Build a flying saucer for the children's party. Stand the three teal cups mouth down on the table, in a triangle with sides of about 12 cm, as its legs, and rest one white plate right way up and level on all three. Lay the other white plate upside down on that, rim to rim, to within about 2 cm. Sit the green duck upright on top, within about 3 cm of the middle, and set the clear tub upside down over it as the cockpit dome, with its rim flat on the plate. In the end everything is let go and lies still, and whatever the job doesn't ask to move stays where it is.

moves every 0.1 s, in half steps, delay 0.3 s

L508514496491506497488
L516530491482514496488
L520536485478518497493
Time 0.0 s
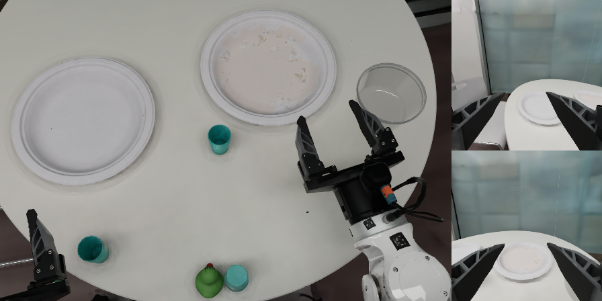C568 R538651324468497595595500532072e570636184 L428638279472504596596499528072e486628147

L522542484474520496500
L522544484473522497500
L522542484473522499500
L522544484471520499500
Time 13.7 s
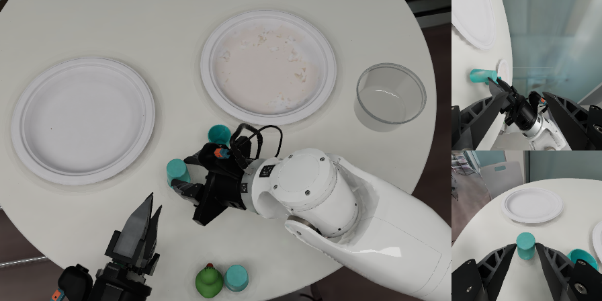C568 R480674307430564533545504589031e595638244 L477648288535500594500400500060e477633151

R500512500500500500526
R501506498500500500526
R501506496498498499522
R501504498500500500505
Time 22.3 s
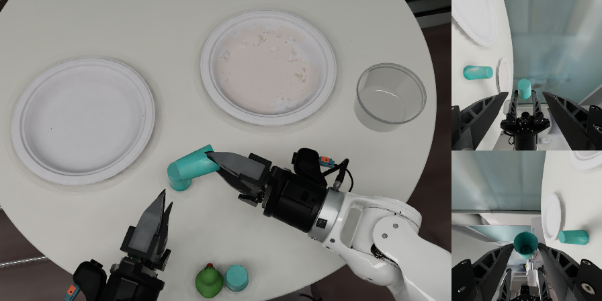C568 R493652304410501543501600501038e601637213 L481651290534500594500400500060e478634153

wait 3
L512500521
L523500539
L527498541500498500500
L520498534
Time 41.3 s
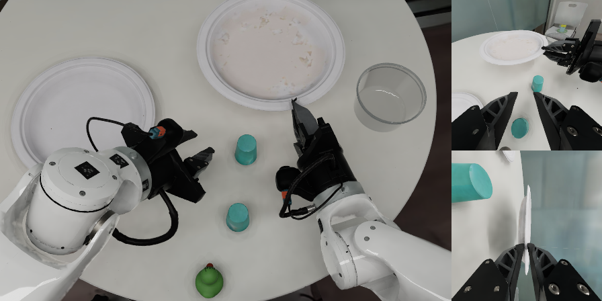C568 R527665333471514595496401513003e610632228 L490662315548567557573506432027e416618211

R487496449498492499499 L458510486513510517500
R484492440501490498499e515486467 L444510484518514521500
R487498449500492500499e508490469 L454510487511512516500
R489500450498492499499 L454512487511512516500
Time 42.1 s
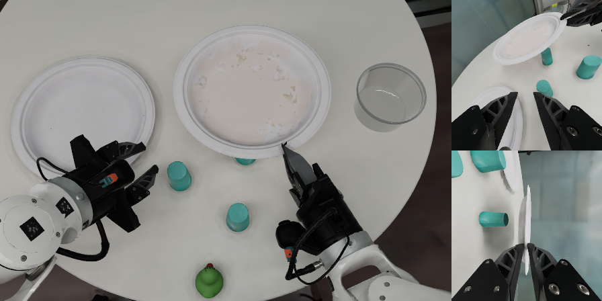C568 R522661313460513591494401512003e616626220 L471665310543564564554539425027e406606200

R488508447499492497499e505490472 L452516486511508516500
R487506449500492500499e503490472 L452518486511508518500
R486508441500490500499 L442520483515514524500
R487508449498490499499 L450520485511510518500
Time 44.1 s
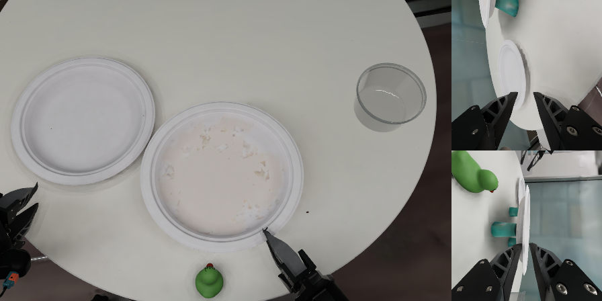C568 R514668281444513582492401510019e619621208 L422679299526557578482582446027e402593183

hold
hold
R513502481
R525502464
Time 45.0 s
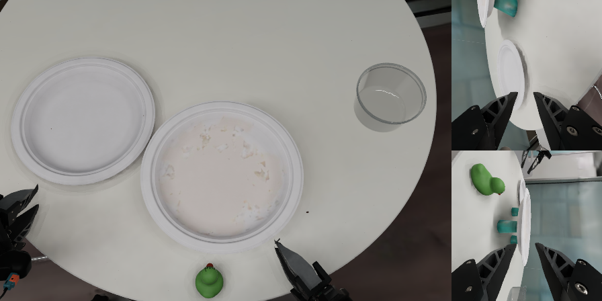C568 R520667276443513581492401511031e623616208 L422679298526557578482582445027e402593183

R518482510
R515484511
R512488508
R510488508
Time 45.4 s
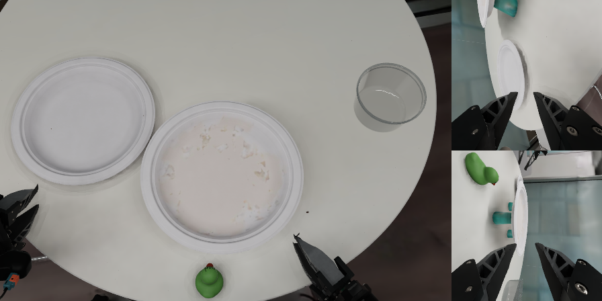C568 R525663277443513581492401511031e627609211 L422679298526557578482582445027e402593183

R510488508
R510488508e505488497
R508490507e505490497
R505494504
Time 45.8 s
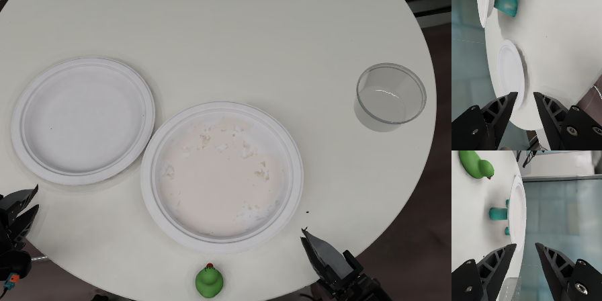C568 R527661279443513581492401511031e629606213 L422679298526557578482582445027e402593183

hold
hold
hold
L505516523
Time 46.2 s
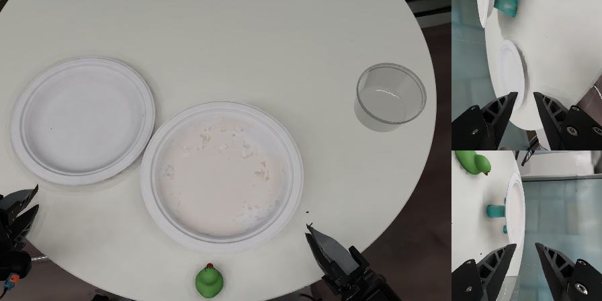C568 R529659280443513581492401510031e630604213 L422679298526557578482582445027e402594183

L509534543
L515524551
L510510546
L509500537
L506496527
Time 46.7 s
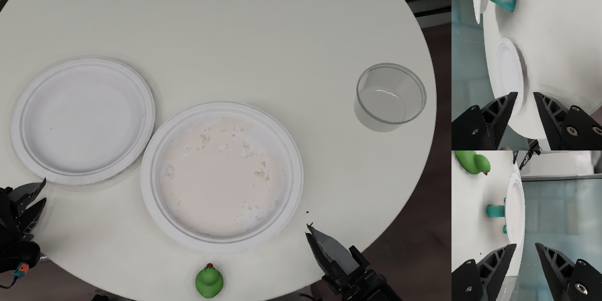C568 R529659280443513581492401510031e630604213 L424683303526558577483582445027e403598187

L499496515501500503474
L499496508501500503474
L498498506502500501487
L501498504500500500491
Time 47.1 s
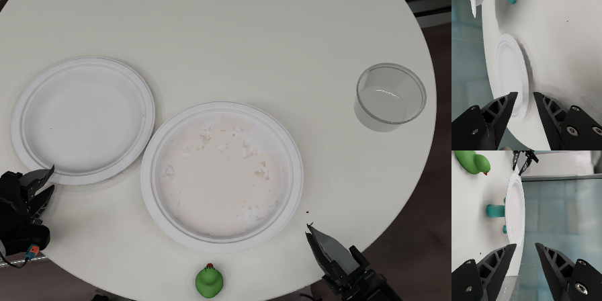C568 R529659280443513581492401510031e630604213 L426684309526558577482582445020e404602191

L501498503500500500491
L501500503500500500491
L501488503511500497491
L501478503523500493491
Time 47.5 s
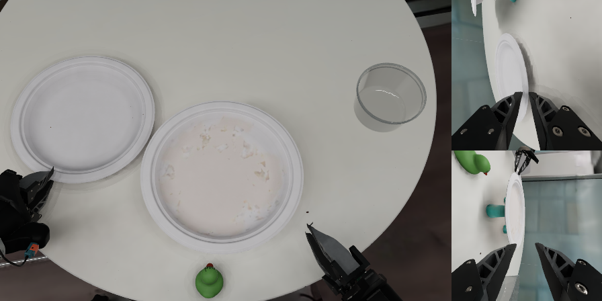C568 R529659280443513581492401510031e630604213 L425684309526557578482582445010e404602191

L497472497528500491492
L495466496531500489493
L495448496534500488494
L495432496535500489500
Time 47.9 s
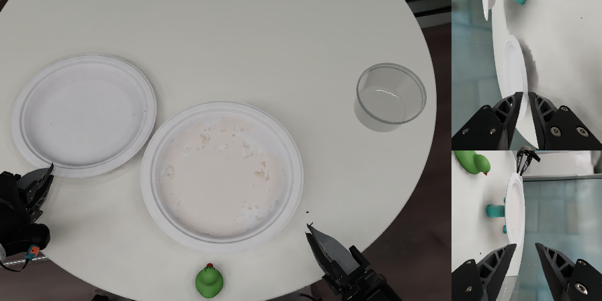C568 R529659280443513581492401510031e630604213 L426680310528547584485588456007e405602190

L493424496530498491500
L496426494523498493500
L501454498512500496500
L502486501
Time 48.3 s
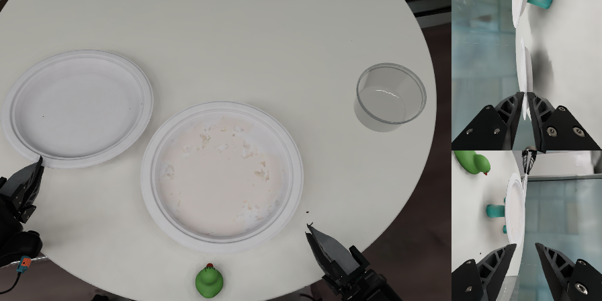C568 R529659280443513581492401510031e630604213 L426668310531522593493597479003e405602187

Le504508495
hold
hold
hold
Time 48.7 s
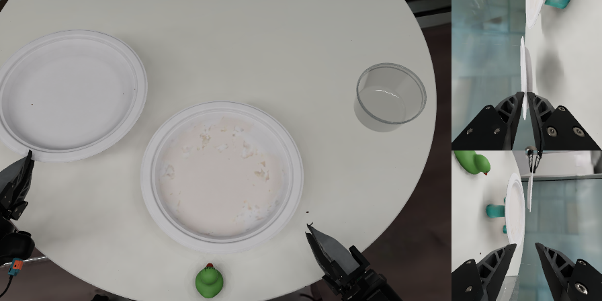C568 R529659280443513581492401510031e630604213 L426661310531515594495599486003e404600185

hold
hold
hold
hold
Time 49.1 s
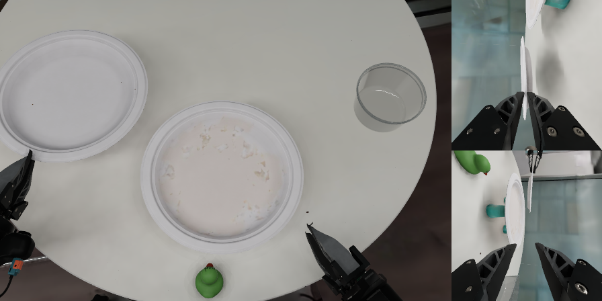C568 R529659280443513581492401510031e630604213 L426661310531515594495599486003e404601184

hold
L510478495501502492498
L518458491499504483498
R506502513503502491500 L523440489499506478498
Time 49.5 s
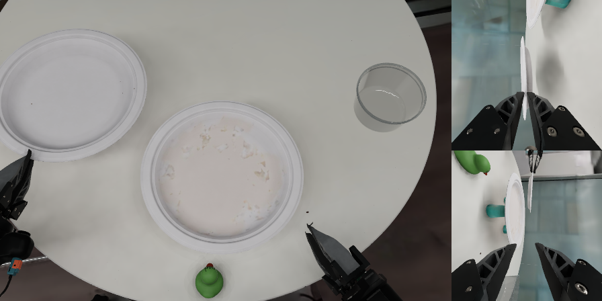C568 R529659280443513581492401510031e630604213 L425660310531514594495599486003e404601184

R513502523506502481500 L528434486497506476498
R512500521505502485500 L522452491497504484498
R512500521506502483500 L525452489497506484498
R515502526508502477500 L527440488497508478498
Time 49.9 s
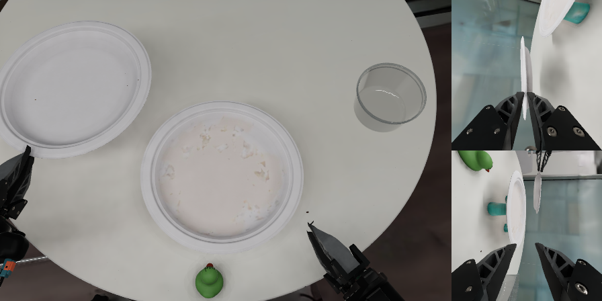C568 R530659281445515582487401509031e630604214 L429651308535511593508599485003e403597182

R511498523506500483500e503494499 L520450492497506482498
R513500525506500481500e503494497 L519454494499504485498
R521504532506502475500 L522448491496506482498
R523502537508502471500 L515462494479502449498
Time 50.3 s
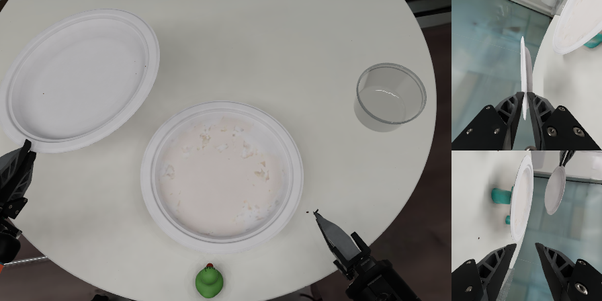C568 R533660286448519583474404505031e632602218 L434641306540508591521596482003e402590179

R521500537508500471500 L504484499461496415498
R520500536508500471500e503492505 L501498498455494407498
R521498539508500471500e502496494 L500500500455494407498
R525502538505500472500 L498500499454494404498
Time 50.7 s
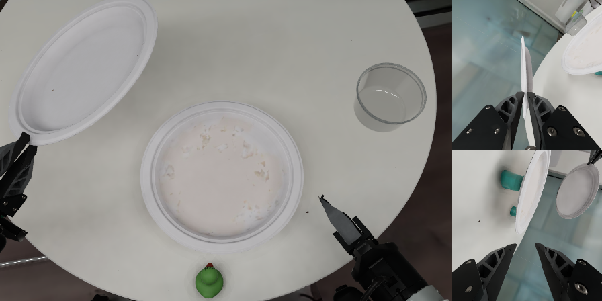C568 R537661292452525584456410502031e633600221 L437634304543506590549582471003e401586178

R521502537505498472500 L500500500455494403498
R521502537506498470500e502492513 L500500500453494402498
R521500537506498470500e501494509 L500502500453494402498
R523500537503498472500 L500502500454494404498e504514493
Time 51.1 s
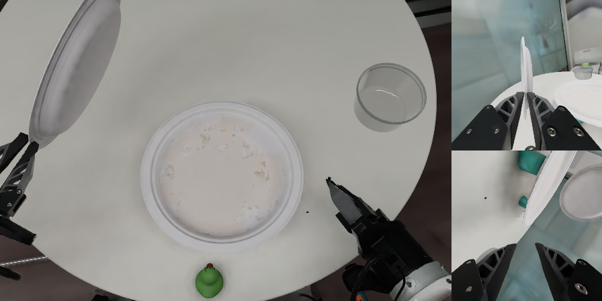C568 R541662299457531585438421498031e633598224 L437633304543506590588519457003e401587178

R521500537503496472500 L500502500454496404498e504516493
R520498540506496470500 L498498499456494405498
R523500539504496470500 L498498499456494405498
R521500537503496473500 L527516488472506440498
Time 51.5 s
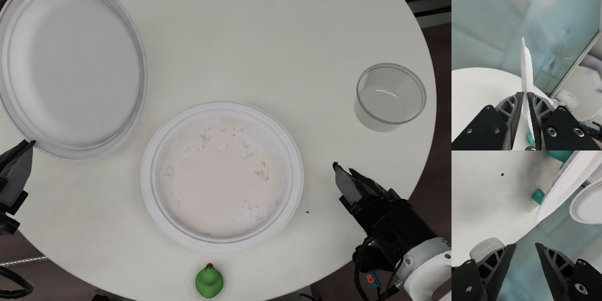C568 R546663306463538585423436495031e634595228 L437634304543506590575442468003e402588178

R520500534504494476500 L550530477489516475498
R516500527502496482500 L546534477496514488498
R516500527502498482500e500494513 L546534477496514488498
R516502527501496479500e498494512 L553536475492516485498
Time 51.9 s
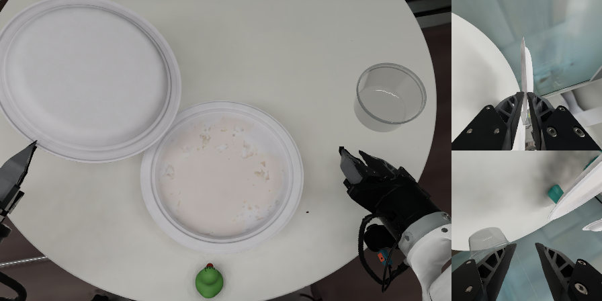C568 R550663313468544584412453491031e634591235 L441635303547505588533407487003e402591178

R518500529503496480500 L551538475492516485498
R518500529502496482500 L551538475494516487498
R520502530501496479500 L554540472492516487498
R520500530500496481500 L553536473492516487498
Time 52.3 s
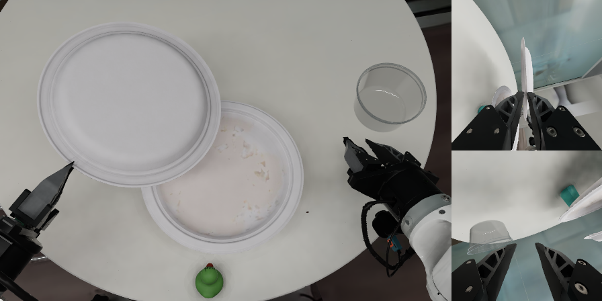C568 R553664318472548583407466488031e634589239 L451641298557503582522403488003e404596179

R518500529500496481500 L553538475492518487498e518542504
R520502528501494479500 L555538474492518487498e519544506
R518502527500496481500 L547534478492514487498
R516502522499496485500 L548538476492516487498
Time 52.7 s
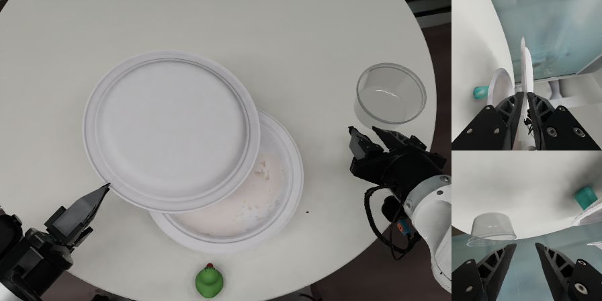C568 R556665323475552582404479484031e633586243 L463648293567501574512401491003e406603181

R511498518501498490500 L551544475491518489498
R507500511500498494500e500504500 L532532485494512494498
R509502509500500494500 L510522495
R510502514499498491500 L500522500
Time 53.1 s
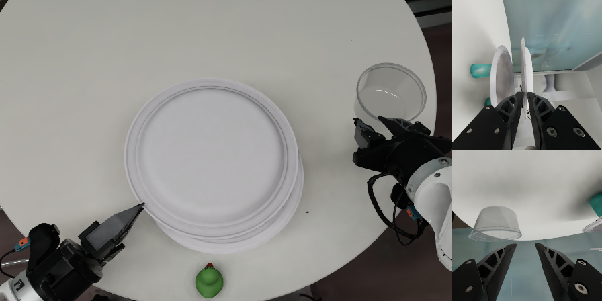C568 R559665328479555581402491480031e633585245 L474656288576498565501400495003e409610182

R511500516499498489500 L500524500
R511500516499498489500 L500520500
R509500509500498494500 L498510499498500499518
R504500506 L500504500498500499518
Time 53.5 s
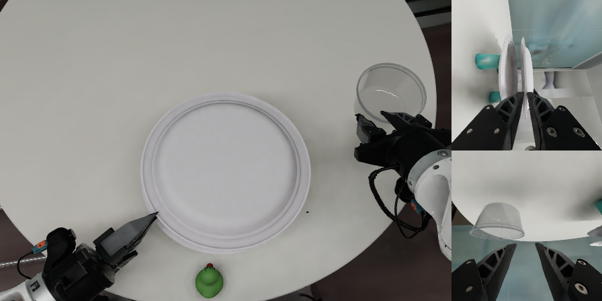C568 R560665330480557580402496478031e633586245 L476661286578497563499400497003e411614184

Re501504498 L499500502500500500513
L500500500
hold
hold
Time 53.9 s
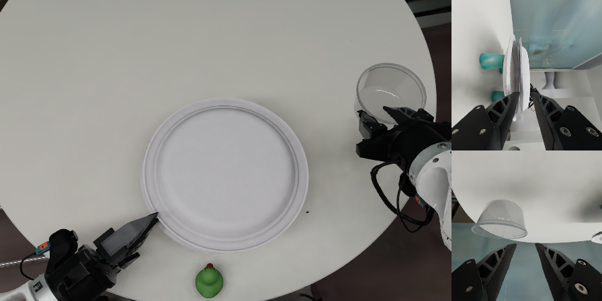C568 R561665331481558579403500477031e633586246 L476663286578498563499400498019e412615185

hold
L499502502493500508500
L499502502486500516500
L501496503482500523500
L504494501478500528500
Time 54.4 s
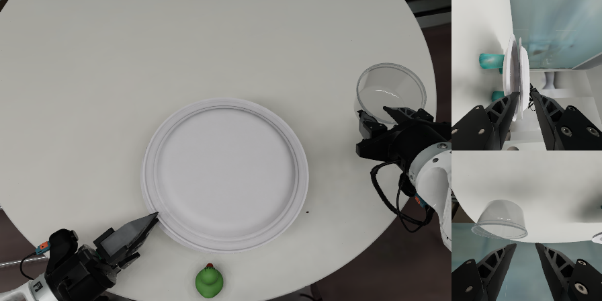C568 R561665331481558579403500477031e633586245 L476663286578499563500400499020e412614184

L506492502478500528500
L506492502478502528500
L506492502478502528500
L503490503478500528500
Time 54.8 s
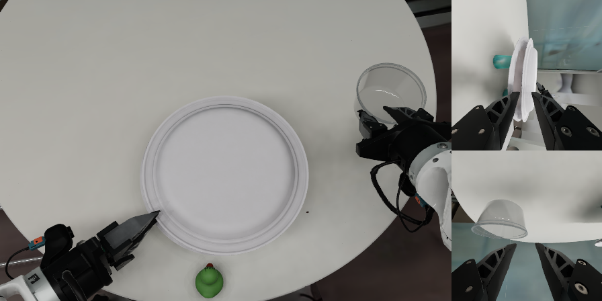C568 R561665331481558580403500477031e633586245 L476665287575523562518403515020e407607183

L497492495482500521500
L489492488489502515500e496484492
L480496483492502512500e496480486
L478494478496500507500
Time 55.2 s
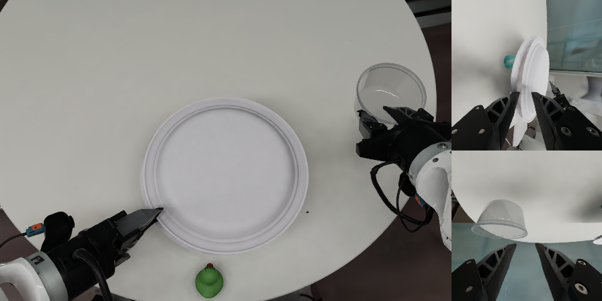C568 R561665331481558580403500477031e633586245 L476665287568548555537412531020e404600182

L480484464496500505500
L487476458
L494478466
L496482473497500501540
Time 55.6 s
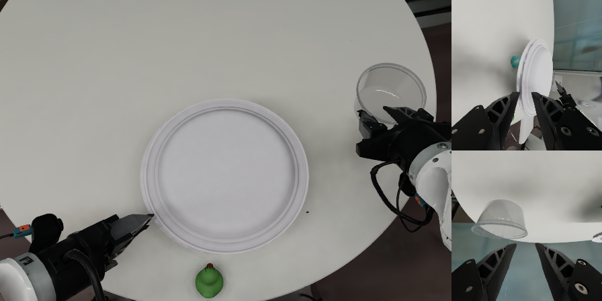C568 R561665331481558580403500477031e633586245 L472664283564556552544417535020e403595180

L497482476498500499540
L499482478500500500526
L500488481500500500507
L501490484
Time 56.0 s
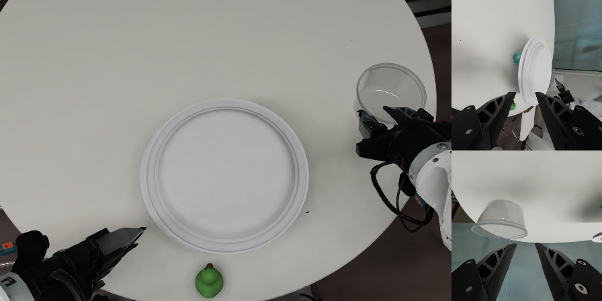C568 R561665331481558580403500477031e633586245 L470660277564557552544418536044e402586176

L501492485
L501492485
L501492485
L500492487
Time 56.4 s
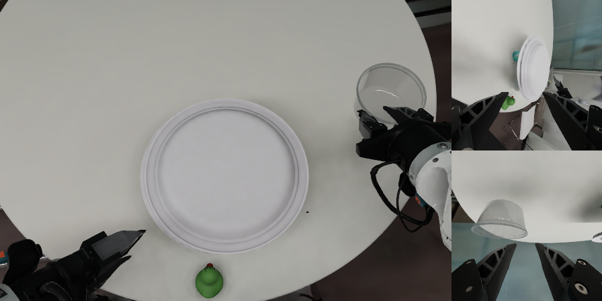C568 R561665331481558580403500477031e633586245 L470657274563557552545418536060e401580175

L501496492
L501500496
L503500497
L503500497
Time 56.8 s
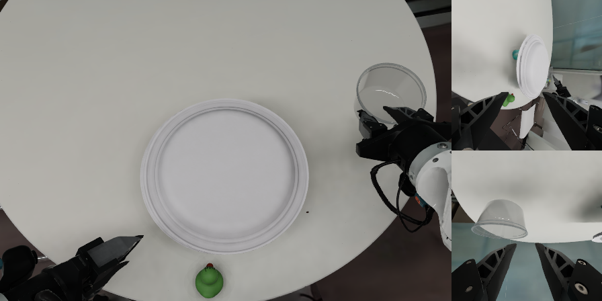C568 R561665331481558580403500477031e633586245 L469655272563557552545418536060e401577174

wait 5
L503504497506508506500
L508508494515516513500
L516510491520522517500
L518510489523524518500
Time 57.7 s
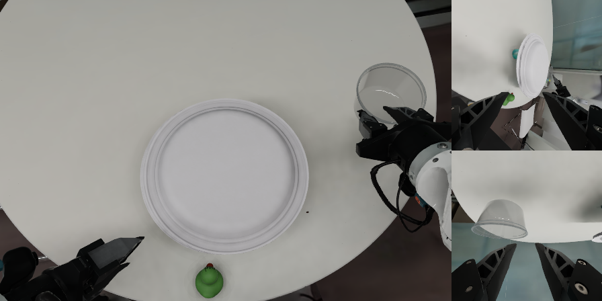C568 R561665331481558580403500477031e633586245 L470655271564557552546418535060e401576174

L520510490523524518500
L520510490523524518500
L520510492524524516500
L518510489524524516500
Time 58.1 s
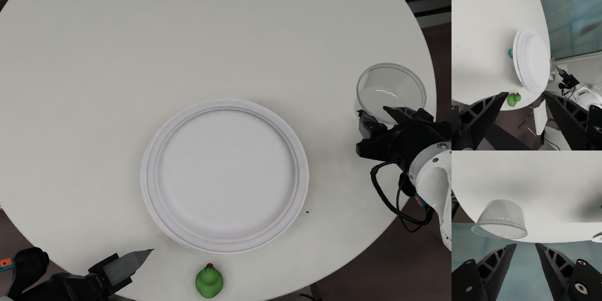C568 R561665331481558580403500477031e633586245 L472658269564559550561422514060e401578174

L518512489523524518500
L520514490523526518500
L520514490524526516500
L518516491524524516500
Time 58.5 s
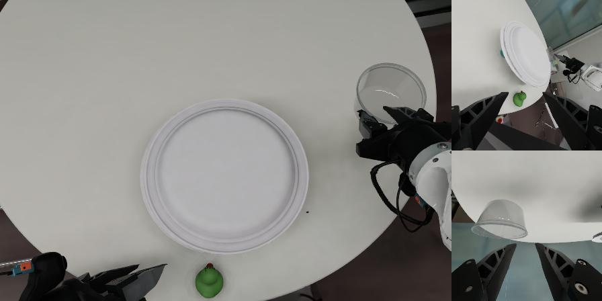C568 R561665331481558580403500477031e633586245 L475660267564559549572431489060e402580174

L516520491523524518500
L516520491521524518500
L516522491521524518500
L516522491524524516500
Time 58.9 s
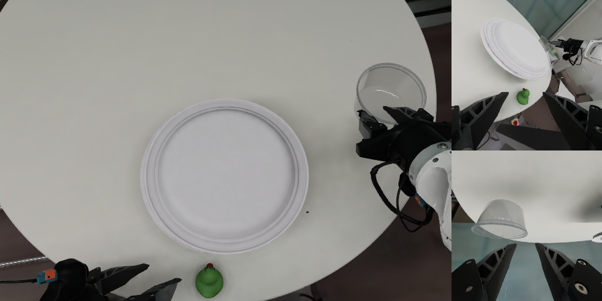C568 R561665331481558580403500477031e633586245 L479663265565559548576445464060e402583175

L516524491524524516500
L516526491523524518500
L516526491524524516500
L516524491521524513500
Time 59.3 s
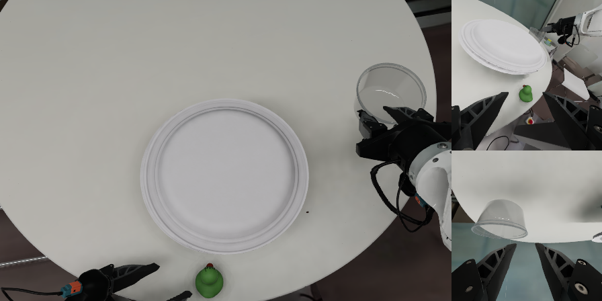C568 R561665331481558580403500477031e633586245 L482668263566560546573464442060e402587175

L509518492511514510500
L508512496510510508500
L508512496512512508500
L510514495512514508500
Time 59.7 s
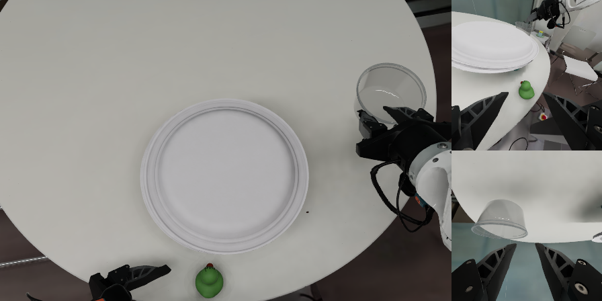C568 R561665331481558580403500477031e633586245 L485672261566560545566482427060e403591176

L508514496512512508500
L507512498512512508500
L505512497510512508500
L503508499507506504500
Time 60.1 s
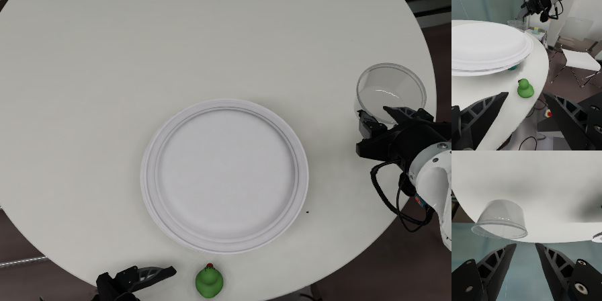C568 R561665331481558580403500477031e633586245 L486675260566560544560493420060e403593176

hold
hold
hold
hold
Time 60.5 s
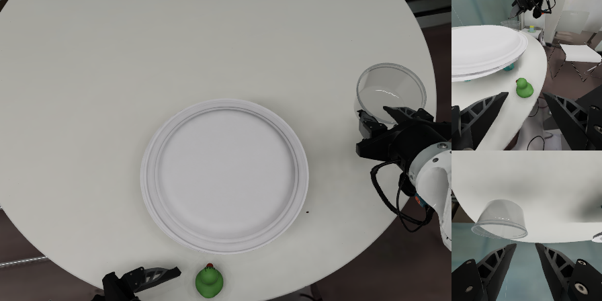C568 R561665331481558580403500477031e633586245 L487676260567560544555500416060e404594177

L510522508
L518542515
L521546518
L519542519
L518528516
